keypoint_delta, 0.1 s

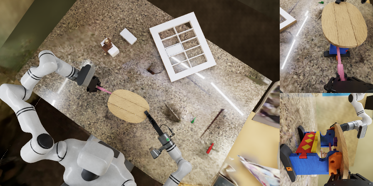R 39 1012 10, -57 0 82, 0 -100 0, 19. L -213 1037 145, 45 87 -21, -42 0 -91, 14. Camera 1163, 1 99 11, 100 -1 0

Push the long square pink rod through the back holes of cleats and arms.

R500500500500504500500495500 L506500497507500512496500487
